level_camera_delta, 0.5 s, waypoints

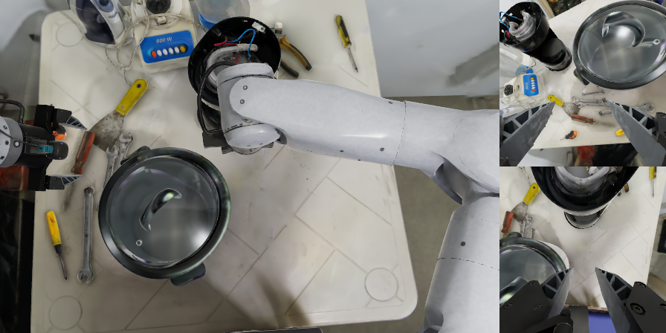R -7 877 300, -1 99 11, 99 -1 14, 33. L -312 888 294, 43 88 22, -10 29 -95, 83. Camera 1150, 0 96 29, 100 0 0

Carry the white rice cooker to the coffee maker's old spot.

R455498361495470500501 L533533539496563533500
